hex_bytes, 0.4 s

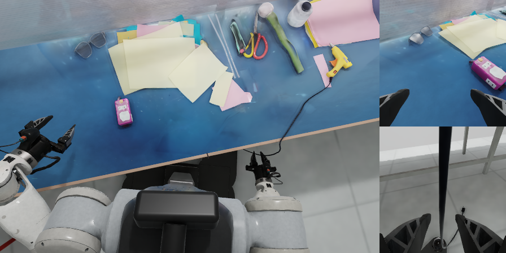R 375 1180 11, 1 54 84, 100 6 -5, 36. L -423 796 110, 31 62 73, 92 -1 -38, 82. Camera 929, 3 99 13, 100 -3 0

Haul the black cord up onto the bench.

81580281C7F07ED7F4FFF800800800800800800000
